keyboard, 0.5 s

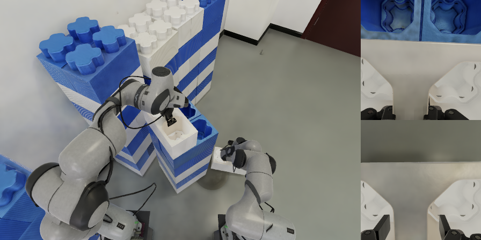R 418 1589 638, 0 100 0, 98 0 -21, 67. L -74 841 542, 1 100 0, 59 0 -81, 28. Camera 1752, -1 83 55, 100 1 0

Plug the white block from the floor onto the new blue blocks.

R> d1 r3 x66 L> a8 r73 s9 z42
